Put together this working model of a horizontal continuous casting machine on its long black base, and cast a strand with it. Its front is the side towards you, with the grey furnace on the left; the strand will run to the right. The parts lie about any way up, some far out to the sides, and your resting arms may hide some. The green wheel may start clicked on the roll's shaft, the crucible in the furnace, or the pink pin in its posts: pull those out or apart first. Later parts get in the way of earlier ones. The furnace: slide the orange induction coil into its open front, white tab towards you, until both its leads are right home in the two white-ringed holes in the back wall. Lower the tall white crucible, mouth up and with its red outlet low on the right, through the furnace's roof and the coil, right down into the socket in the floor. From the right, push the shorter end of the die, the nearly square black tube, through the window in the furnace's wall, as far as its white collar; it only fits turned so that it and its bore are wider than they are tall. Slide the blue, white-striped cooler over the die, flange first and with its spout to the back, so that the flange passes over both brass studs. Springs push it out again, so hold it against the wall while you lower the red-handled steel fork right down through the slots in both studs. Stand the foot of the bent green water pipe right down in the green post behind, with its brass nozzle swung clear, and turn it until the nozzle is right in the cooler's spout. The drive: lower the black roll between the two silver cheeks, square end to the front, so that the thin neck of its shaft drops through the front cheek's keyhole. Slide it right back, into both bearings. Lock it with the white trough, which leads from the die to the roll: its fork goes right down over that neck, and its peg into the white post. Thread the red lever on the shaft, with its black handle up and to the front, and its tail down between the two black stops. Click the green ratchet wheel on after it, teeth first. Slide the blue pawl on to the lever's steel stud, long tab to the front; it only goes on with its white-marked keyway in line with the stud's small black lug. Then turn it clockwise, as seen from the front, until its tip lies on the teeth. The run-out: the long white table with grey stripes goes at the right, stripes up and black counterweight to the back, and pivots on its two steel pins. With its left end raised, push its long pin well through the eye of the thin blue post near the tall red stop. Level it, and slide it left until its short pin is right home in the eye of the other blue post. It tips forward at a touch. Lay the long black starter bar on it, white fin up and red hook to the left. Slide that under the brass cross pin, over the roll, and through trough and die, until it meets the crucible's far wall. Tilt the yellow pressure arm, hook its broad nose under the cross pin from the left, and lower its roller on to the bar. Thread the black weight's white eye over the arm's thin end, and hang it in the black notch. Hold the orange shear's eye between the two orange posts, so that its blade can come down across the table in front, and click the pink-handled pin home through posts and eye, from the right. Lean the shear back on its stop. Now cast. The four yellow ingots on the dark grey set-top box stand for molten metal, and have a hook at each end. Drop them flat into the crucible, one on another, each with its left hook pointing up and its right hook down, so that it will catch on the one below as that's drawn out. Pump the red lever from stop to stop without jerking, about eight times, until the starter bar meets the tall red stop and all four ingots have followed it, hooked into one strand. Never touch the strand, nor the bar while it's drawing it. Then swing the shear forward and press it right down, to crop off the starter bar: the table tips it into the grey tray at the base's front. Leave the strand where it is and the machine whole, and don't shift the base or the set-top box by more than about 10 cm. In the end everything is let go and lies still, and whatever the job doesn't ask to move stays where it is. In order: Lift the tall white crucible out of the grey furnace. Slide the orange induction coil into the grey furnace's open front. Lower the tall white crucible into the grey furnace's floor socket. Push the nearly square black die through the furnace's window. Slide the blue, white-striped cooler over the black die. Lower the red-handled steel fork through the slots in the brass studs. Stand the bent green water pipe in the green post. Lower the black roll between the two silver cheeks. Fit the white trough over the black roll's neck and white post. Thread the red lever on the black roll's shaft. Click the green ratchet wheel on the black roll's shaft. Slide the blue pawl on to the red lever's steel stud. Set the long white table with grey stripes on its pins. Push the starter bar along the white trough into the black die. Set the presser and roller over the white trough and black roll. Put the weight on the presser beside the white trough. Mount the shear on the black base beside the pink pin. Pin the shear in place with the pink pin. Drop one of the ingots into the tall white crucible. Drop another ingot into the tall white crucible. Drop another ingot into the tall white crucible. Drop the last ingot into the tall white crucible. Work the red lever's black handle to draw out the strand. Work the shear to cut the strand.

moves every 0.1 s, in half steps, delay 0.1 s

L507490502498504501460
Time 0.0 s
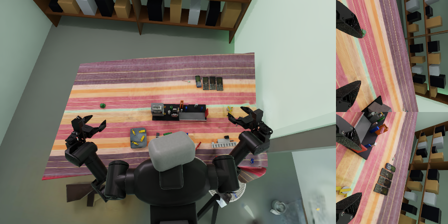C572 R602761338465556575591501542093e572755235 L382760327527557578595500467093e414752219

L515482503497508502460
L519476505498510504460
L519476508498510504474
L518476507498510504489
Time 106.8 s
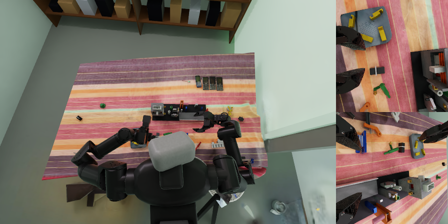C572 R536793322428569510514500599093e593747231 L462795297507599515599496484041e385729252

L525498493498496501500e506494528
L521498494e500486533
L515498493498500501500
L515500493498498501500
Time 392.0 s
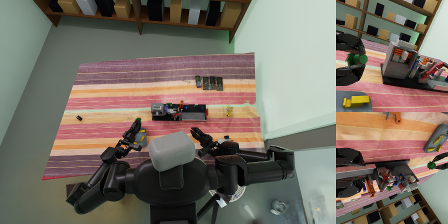C572 R535793310439544566514424564020e628699248 L443796326543530585519589458022e387727206

L527500492502510506490
L527498492502508509490
L531500491503510510490
L533500490504510509490
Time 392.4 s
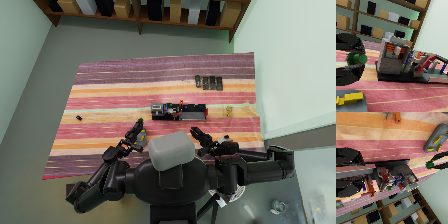C572 R535793310439544566514424564020e628699248 L448796325547532582511591459022e387728206

L531502491503510510490
L533500490502510509490
L527498492502510506490
L525500493503510508490
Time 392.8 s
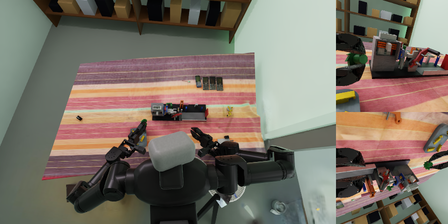C572 R535793310439544566514424564020e628699248 L453796323550533580502592460022e387728207

L528502494503510510490e506508501
L532502493503510510490
L534500495503510508490
L534500495503510508490
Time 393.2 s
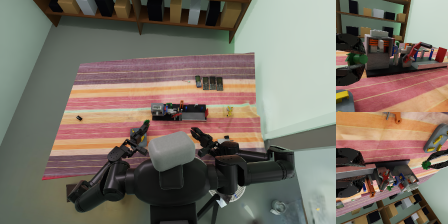C572 R535793310439544566514424564020e628699248 L459797321553535577493592462022e387729208

L526500495503508508490
L526500495503508508490
L529502495502510509490
L533502497502510509490
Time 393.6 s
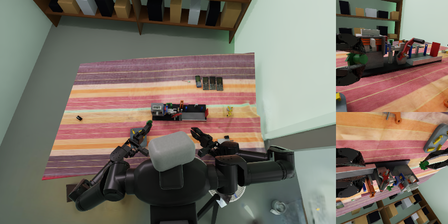C572 R535793310439544566514424564020e628699248 L464797320556537574485592465022e388730209

L533500497504510509490
L534500495504510509490
L526500495502508506490
L526500498502508506490
